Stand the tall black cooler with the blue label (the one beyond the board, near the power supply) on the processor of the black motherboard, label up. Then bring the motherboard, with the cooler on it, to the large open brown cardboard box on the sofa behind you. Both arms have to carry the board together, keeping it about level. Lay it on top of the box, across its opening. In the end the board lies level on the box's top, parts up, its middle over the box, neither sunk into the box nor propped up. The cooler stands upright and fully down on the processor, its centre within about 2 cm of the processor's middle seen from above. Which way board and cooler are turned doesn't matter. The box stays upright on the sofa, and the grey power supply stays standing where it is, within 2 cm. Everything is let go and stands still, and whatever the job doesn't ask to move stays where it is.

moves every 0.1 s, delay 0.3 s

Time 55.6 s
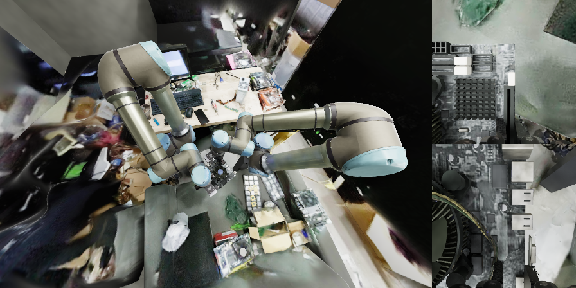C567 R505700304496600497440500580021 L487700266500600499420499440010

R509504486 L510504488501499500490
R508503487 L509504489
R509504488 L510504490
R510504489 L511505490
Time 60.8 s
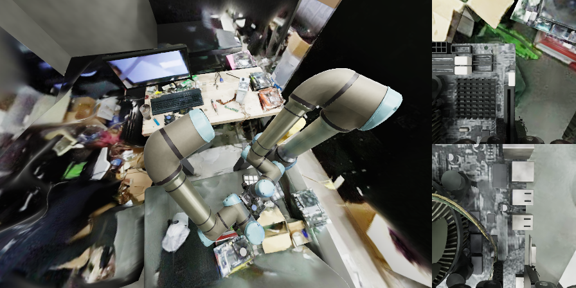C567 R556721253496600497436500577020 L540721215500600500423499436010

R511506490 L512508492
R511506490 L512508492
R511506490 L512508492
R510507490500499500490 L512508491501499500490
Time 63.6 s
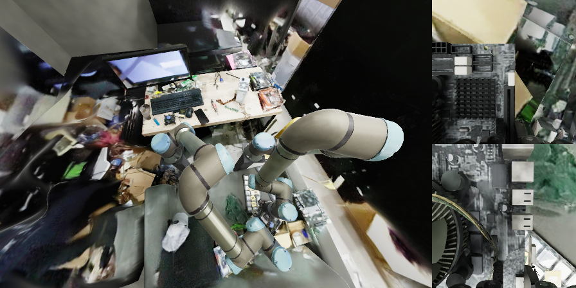C567 R583736228496600496435500576020 L568736190500600499424500435010

R510508491 L512510492
R510508491 L511510493
R509507492 L510509494
R508507493 L508508495
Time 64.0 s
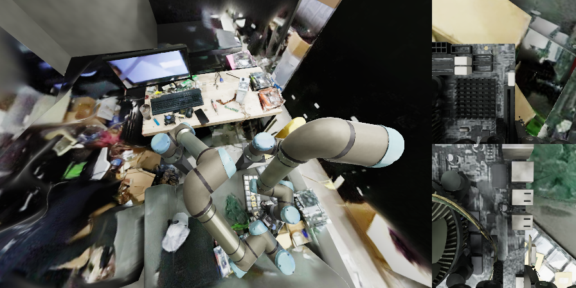C567 R587739225496600496434500575021 L572738186500600500425500434010

R507507494 L508508496
R506506495 L507508496
R505506495 L507507497
R505505496 L506507497500499500490
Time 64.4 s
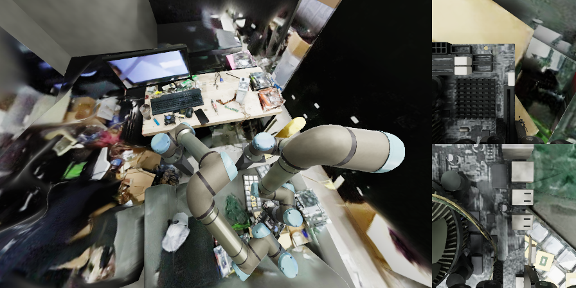C567 R590741222496600496434500575020 L576741183500600500424500434010

R504505496 L505507498
R504504497 L505506499
R503504497 L504506498
R503504497 L504505499
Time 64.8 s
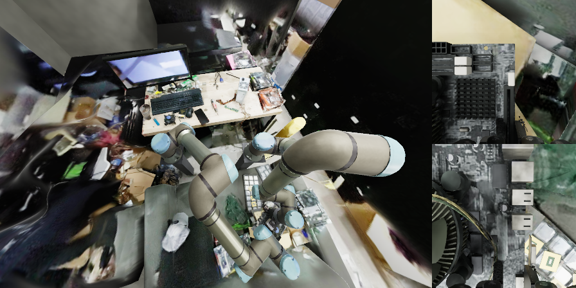C567 R592743220496600496434500575021 L578742181500600499425500434010

R503504497 L504505499
R502504498 L503505500
R502503498 L503505500
R501503499 L503505501
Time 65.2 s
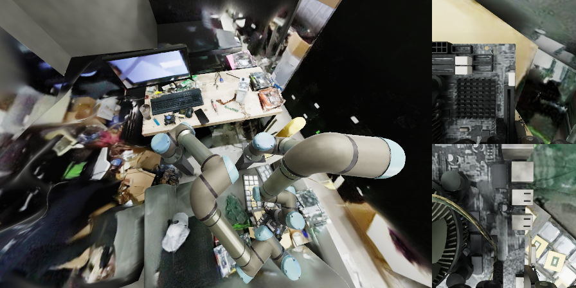C567 R594744219496600496434500575021 L579743180500600499425499434010

R502503499 L503504500
R501503499 L503505501
R501503499 L502504501
R501503499 L502504501
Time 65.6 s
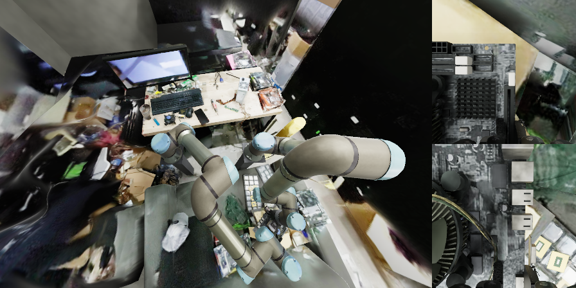C567 R595744218496600496434500575021 L580744179500600499425499434010

R501503499 L502504501
R501502499 L503504500
R501502499 L503504501
R501503499501499500490 L503504501
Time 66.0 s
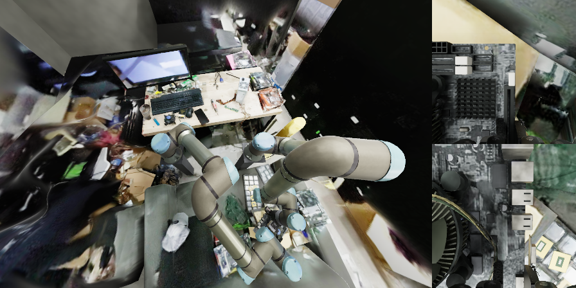C567 R595745217496600496434500575021 L581744178500600499425499434010

R501503499 L502505501
R501503499 L502505501
R502502499 L502504501
R501502500 L501504502
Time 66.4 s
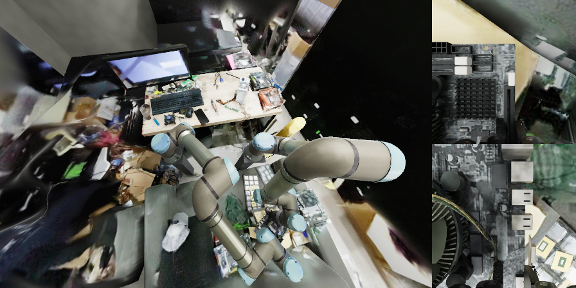C567 R596745217496600497434500575021 L581745178500600499425499434010

R500502501 L501503503
R500502501 L500503503
R500502501 L500504503
L500503503
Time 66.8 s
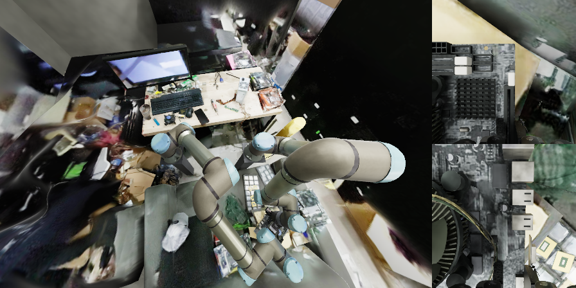C567 R596746216496600497433500575020 L582745177500600499425499434010

L500503503
L500503503
L500503503
L501503503
L501503502
L501502502
L501502502
L500502502
L500502502
L500502502
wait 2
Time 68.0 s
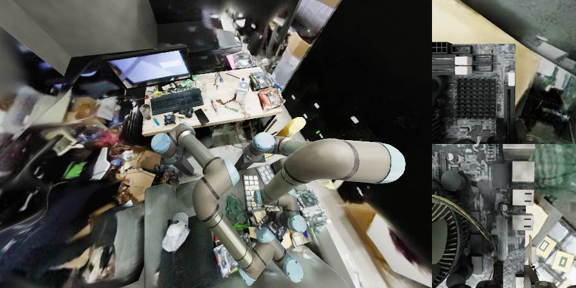C567 R596746216496600497433500575020 L582746178500600499425499434010

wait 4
R502501496 L503502498
R505501493 L506503495
R507502491 L508503492
R506502492 L507503493
R504502493 L505503495
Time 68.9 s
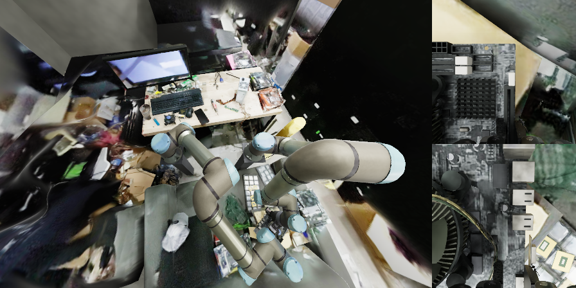C567 R597746216496600497433500575020 L582746177500600499425500434010

R502504496 L503505498
R500505498 L501507500
R500506499 L501508501
R500506499 L501507501
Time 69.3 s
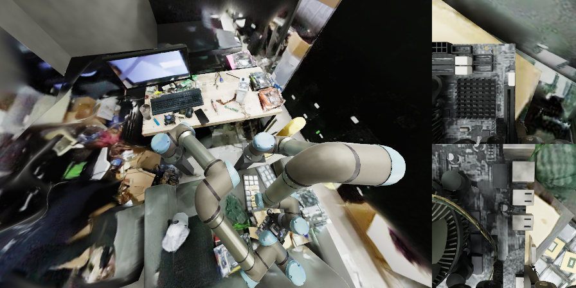C567 R599747213496600497433500574020 L585747175500600499425500434010

R500505499 L501507501
R499505499 L500506501
R499504499 L500506501
R499504499 L500506501
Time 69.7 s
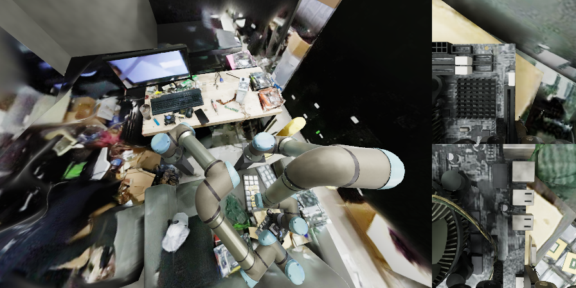C567 R599749213496600497433500575020 L585749174500600499425500434010

R500503499 L501506501
R500503499 L501505501
R500503499 L501505500
R499503499 L500504501
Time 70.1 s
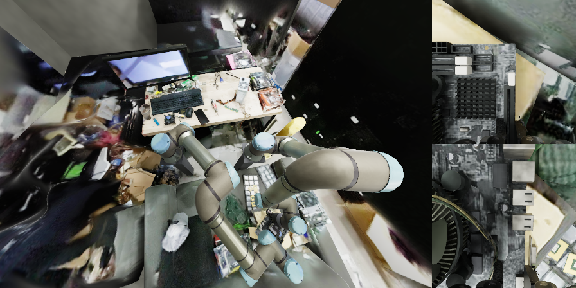C567 R599751213496600497433500575020 L585750175500600499425500434010

R499503499 L500504501
R499502499 L500504501
R499502499 L500504501
R500502499 L500504501
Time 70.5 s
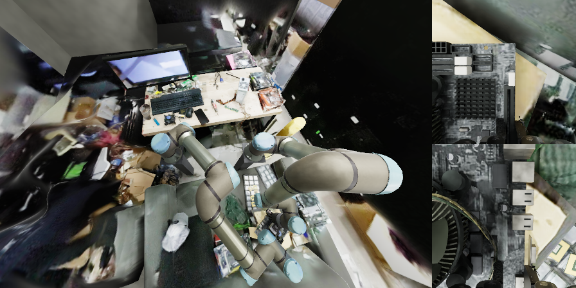C567 R599752213496600497433500575021 L585752174500600499425500434010

R500503499 L500505501
R500503499 L500505501
R499503499 L500505501
R500502499 L500504501
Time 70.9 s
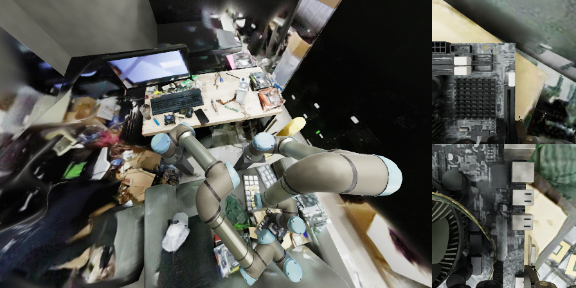C567 R599753213496600497433500575021 L585752174500600499425500434010

L500503501
L500502501
L500502501
L500502501
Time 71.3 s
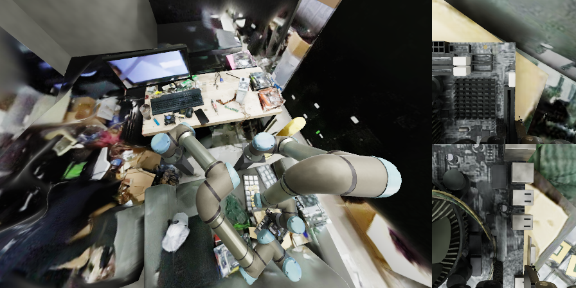C567 R599754213496600497433500575021 L585753174500600499425500434009

L500502501
L500502501
L500502501
L500502501
L500502501
L500502501
L500502501
L500502501
L500502501
R500500499499500500514 L500502501501500500516
R500500499499500500512 L500502501501500500516
R500500499499500500512 L500502501501499500516
R500500501501500500506 L499502500500499500507
hold
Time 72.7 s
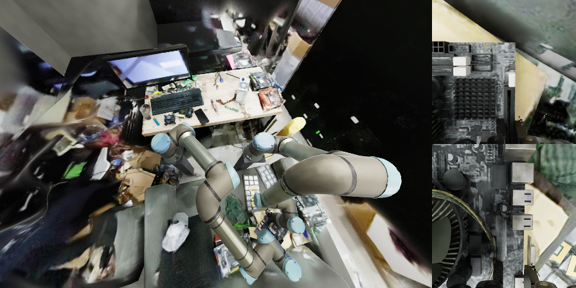C567 R599754213496600497433500575023 L585753175500600500425500434014

hold
R500493500 L499494499
R500487500 L499488500
R500482500 L499483500
